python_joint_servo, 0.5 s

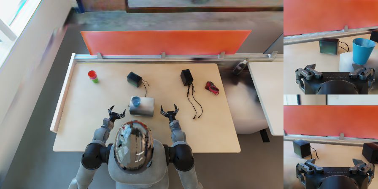R joints -104 71 31 127 13 -13 0, 427 -216 193, 96 16 -24, 16 -99 1, 102. L joints 108 -67 -34 -132 -18 23 5, 405 175 178, 87 -31 -37, -33 -94 0, 102. Camera -87 -39 1366, 46 3 -89, 1 -100 -2
right.servo_j([-1.821, 1.244, 0.534, 2.224, 0.232, -0.223, -0.006])
right.gripper.move(0.102)
left.servo_j([1.887, -1.163, -0.595, -2.304, -0.318, 0.404, 0.083])
left.gripper.move(0.102)

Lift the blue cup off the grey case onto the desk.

left.servo_j([1.502, -0.909, -0.396, -2.307, -0.502, 0.726, 0.176])
